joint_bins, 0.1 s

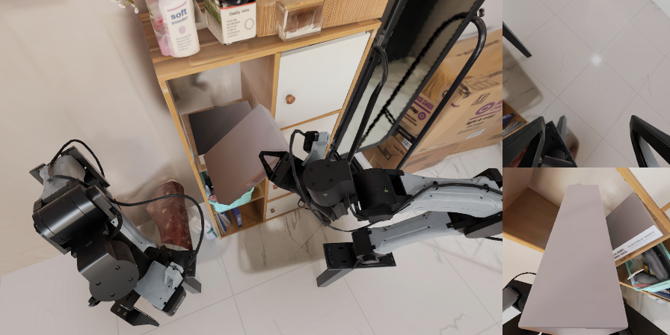R joints 88 59 66 -30 48 72, 136 -24 925, 77 59 -26, 19 -59 -79, 40. L joints -139 51 79 -85 -2 -22, -126 191 850, -38 -39 -84, -86 47 17, 83. Camera -185 25 1392, 54 -1 -84, -5 -100 -2

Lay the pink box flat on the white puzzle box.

128 128 128 128 127 128 0 127 128 128 129 127 127 217
